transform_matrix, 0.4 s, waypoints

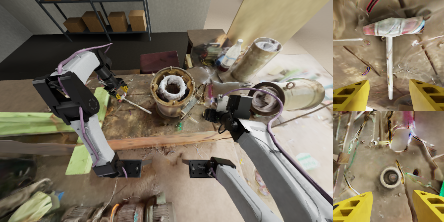R 273 -264 100, 59 -3 -81, -6 -100 0, 49. L 414 277 90, -11 -19 -98, 88 -48 0, 49. Camera 55 -16 575, 44 2 -90, 0 -100 -2
right matrix: 0.803 -0.062 0.592 0.273 -0.052 -0.998 -0.033 -0.264 0.593 -0.004 -0.805 0.100; gripper: 0.049
left matrix: 0.471 0.875 -0.106 0.414 0.855 -0.483 -0.187 0.277 -0.215 -0.003 -0.977 0.090; gripper: 0.049

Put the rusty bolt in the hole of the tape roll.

right gripper: 0.050
left matrix: 0.475 0.873 -0.108 0.415 0.853 -0.487 -0.188 0.277 -0.217 -0.003 -0.976 0.088; gripper: 0.050
